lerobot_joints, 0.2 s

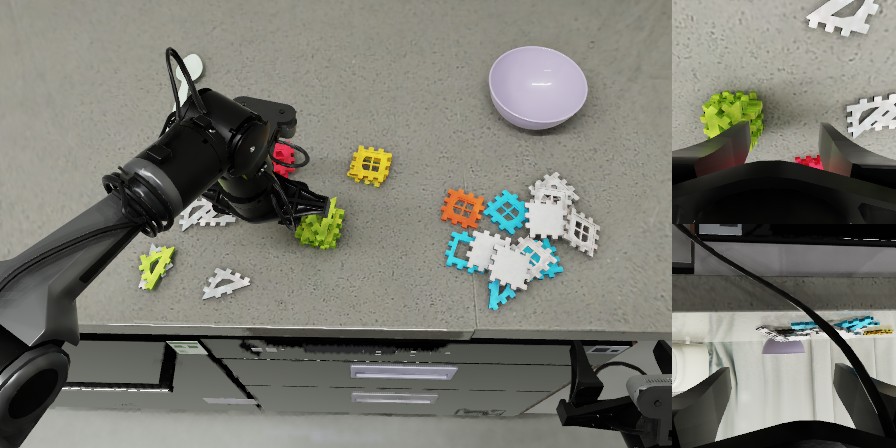R joints 1 -1 1 1 27 0, 169 -296 66, 92 10 -38, -9 100 3, 85. L joints -32 106 -85 2 67 -20, 339 104 72, 17 -11 -98, 22 97 -7, 53. Camera 4 -5 715, 45 4 -89, 2 -100 -3
{"right_j1.pos": 0.8, "right_j2.pos": -0.6, "right_j3.pos": 1.4, "right_j4.pos": 1.5, "right_j5.pos": 26.9, "right_j6.pos": -0.5, "right_grip.pos": 100, "left_j1.pos": -31.7, "left_j2.pos": 105.5, "left_j3.pos": -85.4, "left_j4.pos": 2.3, "left_j5.pos": 66.7, "left_j6.pos": -20.4, "left_grip.pos": 62}

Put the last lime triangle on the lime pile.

{"right_j1.pos": 0.8, "right_j2.pos": -0.6, "right_j3.pos": 1.4, "right_j4.pos": 1.5, "right_j5.pos": 26.9, "right_j6.pos": -0.5, "right_grip.pos": 100, "left_j1.pos": -22.7, "left_j2.pos": 96.8, "left_j3.pos": -70.9, "left_j4.pos": 1.2, "left_j5.pos": 61.0, "left_j6.pos": -7.8, "left_grip.pos": 63}
